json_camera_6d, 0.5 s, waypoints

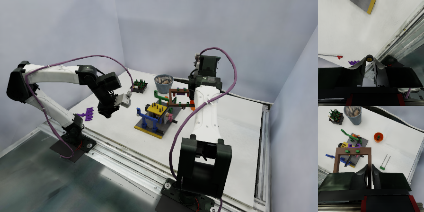R 157 -44 724, 3 -10 99, 100 3 -3, 11. L -256 41 848, 24 64 73, 1 75 -66, 25. Camera 692, -1 -77 -63
{"right": {"position": [0.157, -0.044, 0.724], "rotation": [0.023, -0.995, -0.097, 0.999, 0.025, -0.025], "gripper": 0.011}, "left": {"position": [-0.256, 0.041, 0.848], "rotation": [0.970, -0.170, -0.175, 0.012, 0.750, -0.661], "gripper": 0.025}}

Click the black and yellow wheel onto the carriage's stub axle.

{"right": {"position": [0.130, -0.051, 0.748], "rotation": [0.387, -0.920, 0.065, 0.920, 0.380, -0.098], "gripper": 0.000}, "left": {"position": [-0.197, -0.026, 0.815], "rotation": [0.963, -0.049, -0.267, -0.057, 0.925, -0.375], "gripper": 0.000}}
